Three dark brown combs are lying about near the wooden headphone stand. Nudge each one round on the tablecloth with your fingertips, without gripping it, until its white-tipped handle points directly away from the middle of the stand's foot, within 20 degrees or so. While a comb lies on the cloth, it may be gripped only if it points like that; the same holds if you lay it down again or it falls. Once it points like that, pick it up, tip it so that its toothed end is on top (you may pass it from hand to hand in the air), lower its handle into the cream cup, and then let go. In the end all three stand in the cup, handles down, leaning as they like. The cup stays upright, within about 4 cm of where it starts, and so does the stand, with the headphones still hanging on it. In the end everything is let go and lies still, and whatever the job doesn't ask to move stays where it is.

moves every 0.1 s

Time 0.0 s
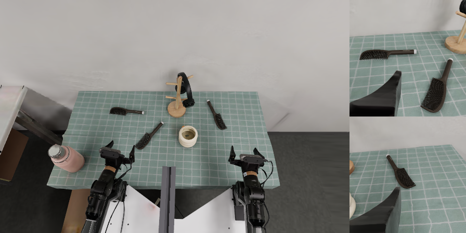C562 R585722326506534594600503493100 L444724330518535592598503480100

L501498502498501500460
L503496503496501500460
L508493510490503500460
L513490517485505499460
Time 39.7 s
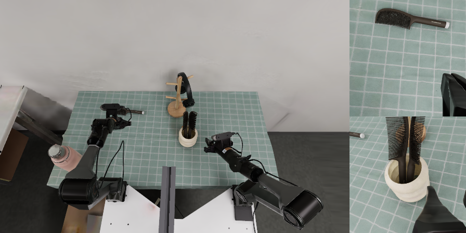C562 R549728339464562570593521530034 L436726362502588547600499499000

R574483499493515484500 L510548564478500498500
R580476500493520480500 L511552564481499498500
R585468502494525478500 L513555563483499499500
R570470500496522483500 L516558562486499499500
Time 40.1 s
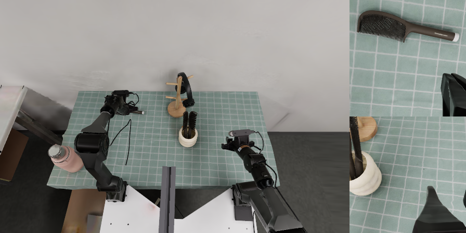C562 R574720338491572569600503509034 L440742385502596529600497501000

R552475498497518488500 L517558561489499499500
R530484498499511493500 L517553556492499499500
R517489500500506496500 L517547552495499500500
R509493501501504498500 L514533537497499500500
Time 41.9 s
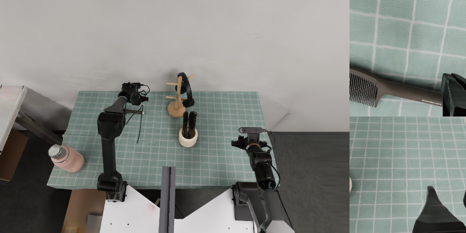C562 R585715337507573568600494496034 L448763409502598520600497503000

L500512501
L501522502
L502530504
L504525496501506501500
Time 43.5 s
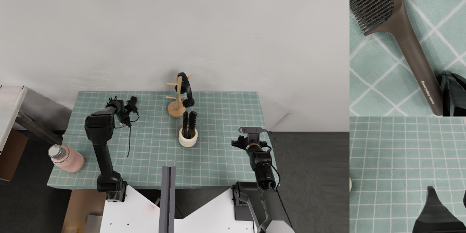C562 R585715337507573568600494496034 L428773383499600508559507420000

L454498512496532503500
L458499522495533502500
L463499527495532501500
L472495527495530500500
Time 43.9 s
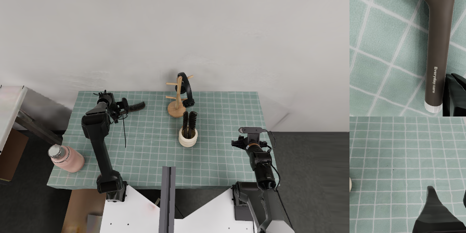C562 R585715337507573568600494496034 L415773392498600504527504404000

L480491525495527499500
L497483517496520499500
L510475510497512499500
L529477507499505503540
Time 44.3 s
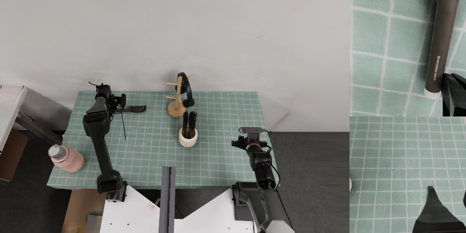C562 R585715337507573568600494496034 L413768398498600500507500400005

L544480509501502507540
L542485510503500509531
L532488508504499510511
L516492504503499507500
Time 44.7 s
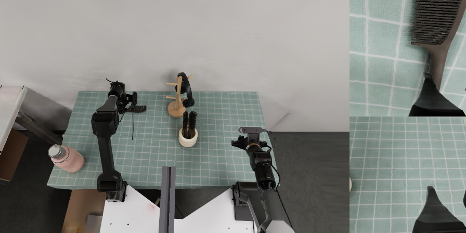C562 R585715337507573568600494496034 L427765400489599502505502400042

L506495502503499505500
L500495502502499502500
L499495501
L500495502
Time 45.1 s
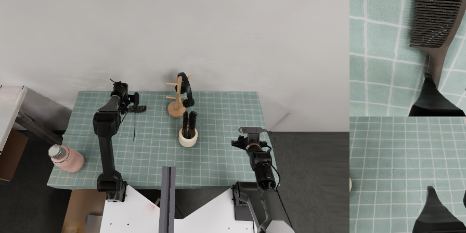C562 R585715337507573568600494496034 L427765400486599502505503400042

L500495502
L500495502
L500496502
L500497501
hold
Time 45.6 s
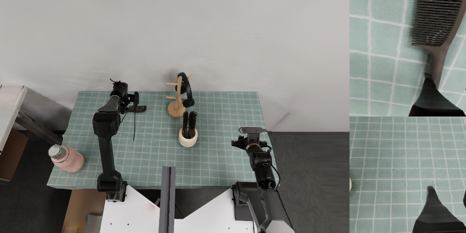C562 R585715337507573568600494496034 L427764401486599503506504400042

hold
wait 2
L500506501
L499511503
L498520504
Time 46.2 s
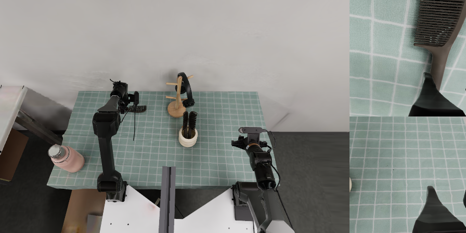C562 R585715337507573568600494496034 L427764401486599504505505400042

L498530504
L497529503
L496523502
L496514501500500500495
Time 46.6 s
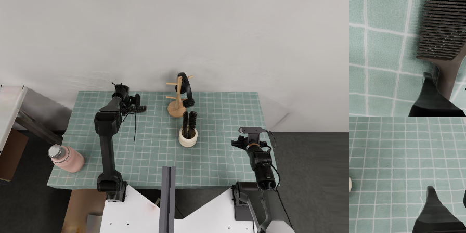C562 R585715337507573568600494496034 L428771402486599504505505400041

L496510500500500500495
L497508499499500500493
L497507498499500500493
L497507498498500500493
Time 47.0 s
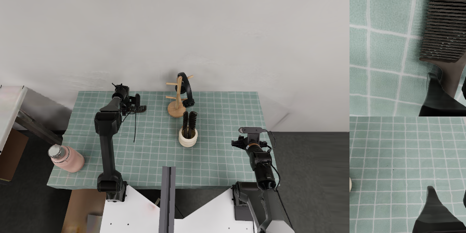C562 R585715337507573568600494496034 L428772403486599505505506400031

L497507498498500501493
L497506498498500501493
L498503499499500500493
L499500501500500500493
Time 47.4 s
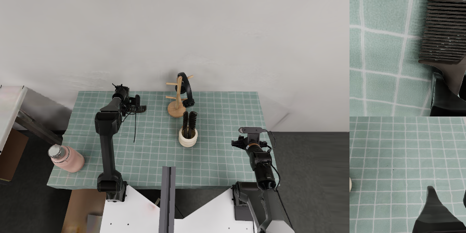C562 R585715337507573568600494496034 L427773402486599504505505400021

L500500501500500500493
L500500500500500500493
L500500500500500500495
L500500500500500500495
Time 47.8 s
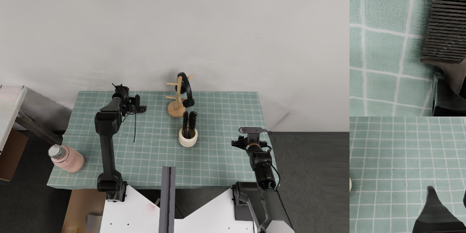C562 R585715337507573568600494496034 L427773402486599504505505400019

L500493500
L500486500
L508471494501499498490
L515457487502499497490
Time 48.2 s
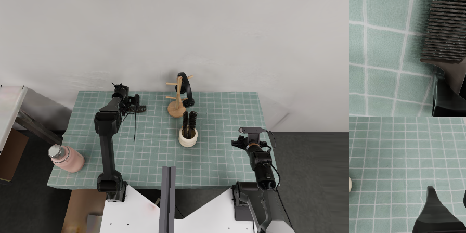C562 R585715337507573568600494496034 L427770402486599504505505400019

L532449471505497493490
L549450458507496489490
L564457448510494485490
L570461447512492482490
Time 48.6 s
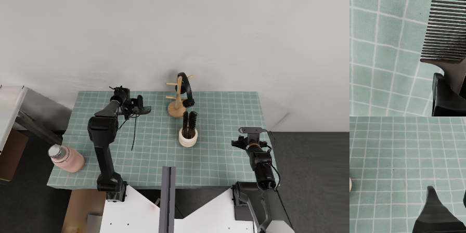C562 R585715337507573568600494496034 L440755387496600509510509401019

L572464448514490479490
L573465449514488478490
L576467451515487475490
L578467453515485472490
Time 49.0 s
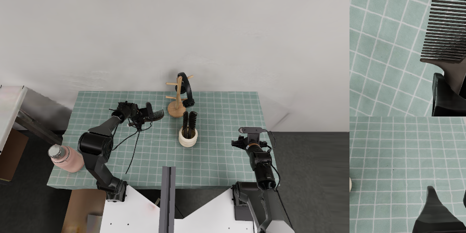C562 R585715337507573568600494496034 L463745368517596523524519405019

L581467458514484468490
L582466463513482465490
L583463470510480462490
L583460475508477459490
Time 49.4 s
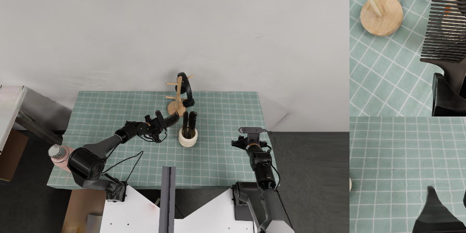C562 R585715337507573568600494496034 L490736355544581539547516413019

L578460486506474459490
L572461494505471460490
L560466507506468464490
L550475516506466468490
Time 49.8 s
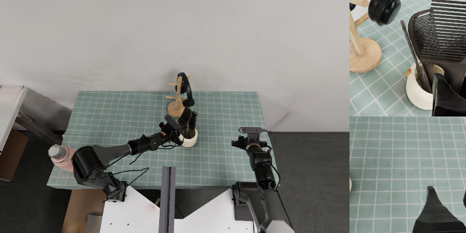C562 R585715337507573568600494496034 L514726352558557558572496431019

L536482528509465473490
L526484535512464477490
L514487531512470484490
L505490523510477489490
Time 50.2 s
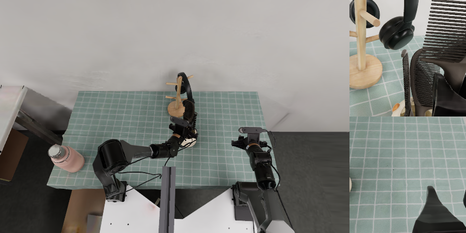C562 R585715337507573568600494496034 L524723361544539581590484459019

L500492513507486494490
L499493507505491496490
L500493503503496497490
L500494501502498498490
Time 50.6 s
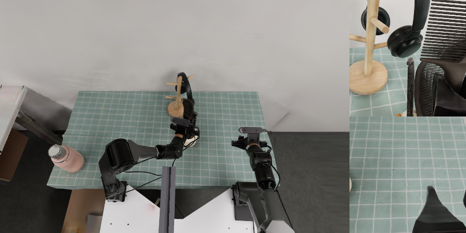C562 R585715337507573568600494496034 L524723364537534586593483466019

L500494500
L500494500
L500494500
L500495500
L500496500
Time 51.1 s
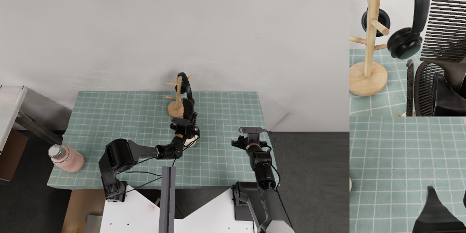C562 R585715337507573568600494496034 L524722364537533587593483467019

L500497500
L500498500
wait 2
L501502499
L501504498
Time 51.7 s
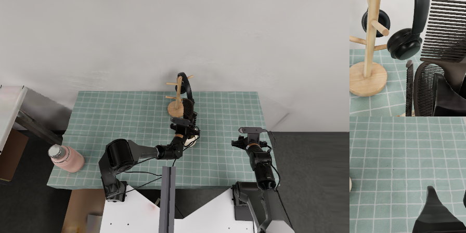C562 R585715337507573568600494496034 L524722364537533587593482467019

L503514496
L505524494
L507535491
L508541489
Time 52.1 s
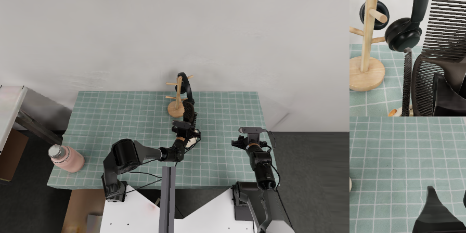C562 R585715337507573568600494496034 L526728362537532587593481468019

L507542488
L506540489
L504534491
L503529492
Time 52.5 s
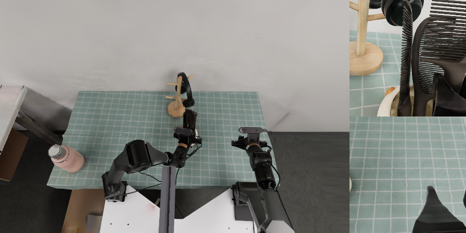C562 R585715337507573568600494496034 L528739359537532587593481468019

L501522494
L500516495
L500511497
L499508498
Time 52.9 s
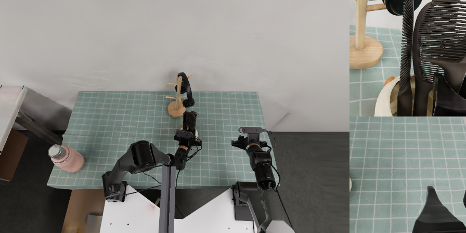C562 R585715337507573568600494496034 L528742358537532587593481468019

L499507498
L499506498
L499506498
L499505498
L498505499
